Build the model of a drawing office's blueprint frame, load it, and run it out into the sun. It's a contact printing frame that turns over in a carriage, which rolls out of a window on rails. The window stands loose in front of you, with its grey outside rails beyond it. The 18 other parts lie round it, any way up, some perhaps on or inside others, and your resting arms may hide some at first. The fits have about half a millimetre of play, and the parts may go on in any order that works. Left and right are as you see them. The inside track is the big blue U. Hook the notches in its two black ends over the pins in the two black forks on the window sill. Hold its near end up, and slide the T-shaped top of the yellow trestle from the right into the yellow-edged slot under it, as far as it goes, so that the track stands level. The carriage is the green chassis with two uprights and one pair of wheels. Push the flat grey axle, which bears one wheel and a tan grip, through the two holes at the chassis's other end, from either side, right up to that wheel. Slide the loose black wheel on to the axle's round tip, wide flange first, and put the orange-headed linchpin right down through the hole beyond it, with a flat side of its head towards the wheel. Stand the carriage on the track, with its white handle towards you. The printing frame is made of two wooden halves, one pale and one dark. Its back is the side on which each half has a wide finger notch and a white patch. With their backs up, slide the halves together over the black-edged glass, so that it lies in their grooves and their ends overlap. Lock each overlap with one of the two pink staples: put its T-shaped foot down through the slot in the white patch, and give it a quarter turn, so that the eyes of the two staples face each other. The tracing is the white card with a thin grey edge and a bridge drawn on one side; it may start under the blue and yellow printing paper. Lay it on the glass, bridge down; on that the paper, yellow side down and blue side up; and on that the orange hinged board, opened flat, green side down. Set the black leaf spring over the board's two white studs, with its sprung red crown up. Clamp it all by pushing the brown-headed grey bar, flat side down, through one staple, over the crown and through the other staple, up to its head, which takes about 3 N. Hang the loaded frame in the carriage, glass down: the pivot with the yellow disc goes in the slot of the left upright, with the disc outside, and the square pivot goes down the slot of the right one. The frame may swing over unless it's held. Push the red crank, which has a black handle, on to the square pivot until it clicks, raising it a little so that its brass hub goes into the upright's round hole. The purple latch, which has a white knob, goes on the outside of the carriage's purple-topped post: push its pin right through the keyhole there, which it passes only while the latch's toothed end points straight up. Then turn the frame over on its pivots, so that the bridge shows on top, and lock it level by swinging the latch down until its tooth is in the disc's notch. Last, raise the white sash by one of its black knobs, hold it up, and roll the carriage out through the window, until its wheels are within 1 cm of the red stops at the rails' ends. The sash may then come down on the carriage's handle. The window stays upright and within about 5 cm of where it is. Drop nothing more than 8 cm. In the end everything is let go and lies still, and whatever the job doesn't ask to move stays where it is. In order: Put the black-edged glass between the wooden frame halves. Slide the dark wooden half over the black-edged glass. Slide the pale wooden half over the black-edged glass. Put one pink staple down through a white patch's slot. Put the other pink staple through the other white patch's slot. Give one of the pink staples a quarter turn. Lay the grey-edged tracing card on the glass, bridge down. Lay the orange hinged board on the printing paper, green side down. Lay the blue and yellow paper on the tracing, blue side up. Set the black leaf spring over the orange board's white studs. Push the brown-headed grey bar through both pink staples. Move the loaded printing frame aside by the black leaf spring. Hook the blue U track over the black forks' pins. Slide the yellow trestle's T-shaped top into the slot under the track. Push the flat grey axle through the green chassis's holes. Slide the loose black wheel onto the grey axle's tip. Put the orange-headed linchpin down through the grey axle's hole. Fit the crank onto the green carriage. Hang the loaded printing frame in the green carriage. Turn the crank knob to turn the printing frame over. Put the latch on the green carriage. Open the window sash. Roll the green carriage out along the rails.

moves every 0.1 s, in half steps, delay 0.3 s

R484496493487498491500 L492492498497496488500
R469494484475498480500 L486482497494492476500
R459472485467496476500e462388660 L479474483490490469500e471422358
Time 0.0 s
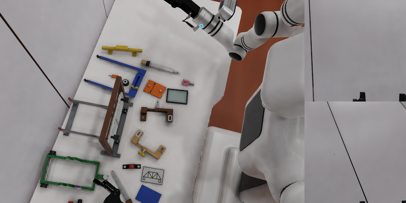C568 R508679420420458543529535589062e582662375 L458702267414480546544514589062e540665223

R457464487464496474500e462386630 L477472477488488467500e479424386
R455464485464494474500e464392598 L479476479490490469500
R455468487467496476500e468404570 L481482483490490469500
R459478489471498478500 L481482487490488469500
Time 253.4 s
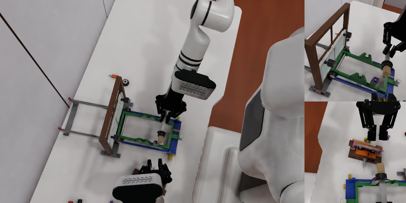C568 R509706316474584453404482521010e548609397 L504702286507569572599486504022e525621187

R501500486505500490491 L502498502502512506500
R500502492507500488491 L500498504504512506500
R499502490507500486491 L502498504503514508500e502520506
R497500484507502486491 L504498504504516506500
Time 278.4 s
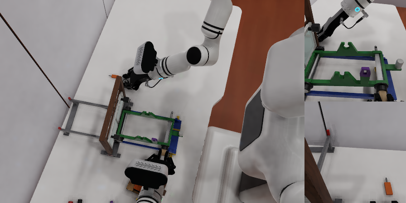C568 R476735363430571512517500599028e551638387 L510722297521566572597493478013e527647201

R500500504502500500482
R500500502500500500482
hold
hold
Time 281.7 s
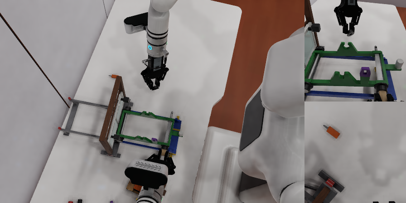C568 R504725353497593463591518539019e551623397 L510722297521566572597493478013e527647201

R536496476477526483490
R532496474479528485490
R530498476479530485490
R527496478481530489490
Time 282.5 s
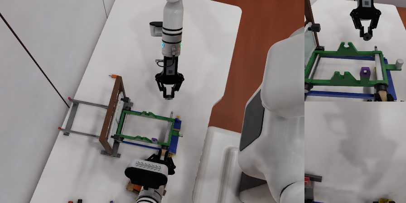C568 R516722342495578437600503496019e564630402 L510722297521566572597493478013e527647201

R505500490496510500490
R499500486
R499502486500504500490
R501502486
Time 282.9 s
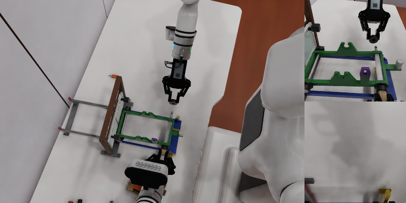C568 R518722338487573433598500481019e572633405 L510722297521566572597493478013e527647201

R503502484498502500490
R501502486
R503502488498502500490
R502502492
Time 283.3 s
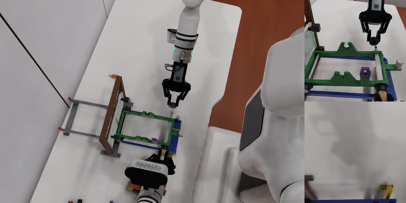C568 R518722336485572433598500478019e573633405 L510722297521566572597493478013e527647201

R504504496
R502502498
hold
hold
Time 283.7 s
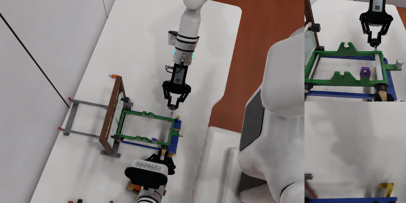C568 R518722334484572432597500477019e573634405 L510722297521566572597493478013e527647201

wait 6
R500502494
R497500488
R495498488
R495498490
R497500490
R495498488
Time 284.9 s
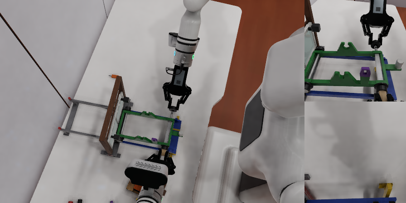C568 R518722332484572432597500477019e573634404 L510722297521566572597493478013e527647201

R495498488
R497498492
R498498496
hold
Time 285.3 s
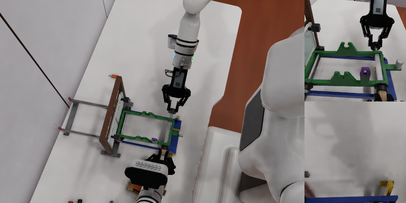C568 R517722331484572432597500477019e572634404 L510722297521566572597493478013e527647201

hold
R496500494
R495500488
R495500484
R495500486
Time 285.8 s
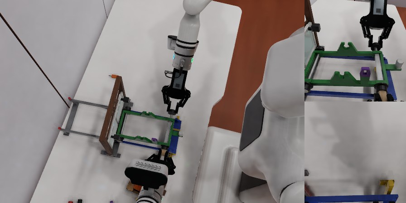C568 R517722330484572432597500477019e572634404 L510722297521566572597493478013e527647201

R497500486
R497500486
R497500492
R498498496
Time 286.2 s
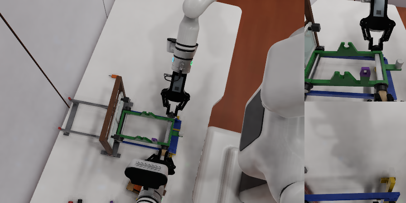C568 R516722327484572432597500477019e571635403 L510722297521566572597493478013e527647201

hold
hold
R500500500500500500514
R500500500500500500505
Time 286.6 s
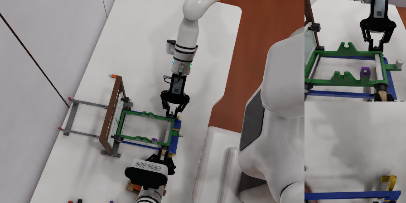C568 R516722326484572432597500477019e570635403 L510722297521566572597493478013e527647201

R503490510
R505480520
R502478524
R501482520
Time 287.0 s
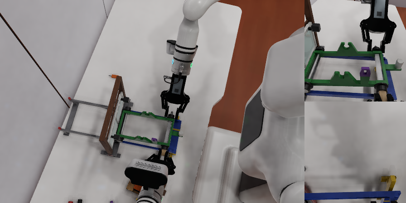C568 R517722326485572432598500478024e570634403 L510722297521566572597493478013e527647201

R501486516
R501492510
R500496506
R498498502
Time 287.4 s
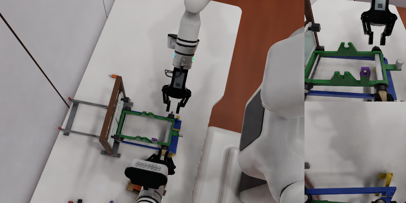C568 R517718330485572432597500478024e572632405 L510722297521566572597493478013e527647201

hold
L500506500500500504490
L502512500500498508490
L504514498499498510490
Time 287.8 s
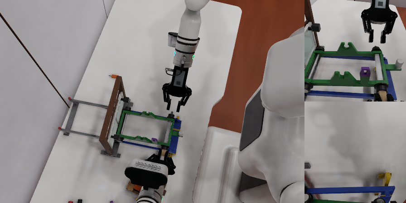C568 R518718330485572432598500478024e572631406 L510722297521566572597493478013e527647201

L504514496500498508490
L500514496501500508490
L500508498
L500504498
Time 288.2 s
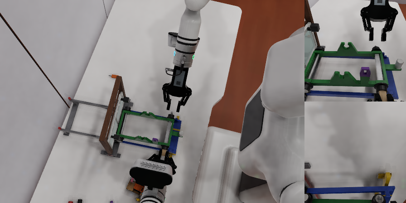C568 R517718330485572432597500478024e572631406 L510724297516567573598499479013e529648200

hold
hold
hold
R497504514508486500494 L500500500500500500514
